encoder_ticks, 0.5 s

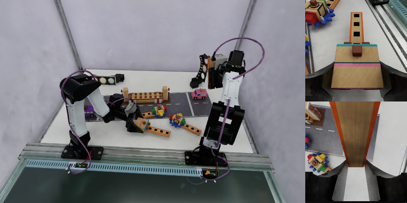R joints -20 63 66 -47 -27 -23, 291 -340 239, 76 21 -62, 26 -96 -1, 31. L joints -36 103 21 56 67 24, 155 11 45, -25 -95 -17, -97 25 1, 63. Camera -459 -83 819, 72 5 -69, 6 -100 -1
1823,2761,2801,1512,1741,1788,31,1643,3215,2289,2684,2810,2316,63

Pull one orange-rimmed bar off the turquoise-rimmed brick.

1823,2761,2801,1512,1741,1788,0,1644,3275,2284,2747,2809,2314,22
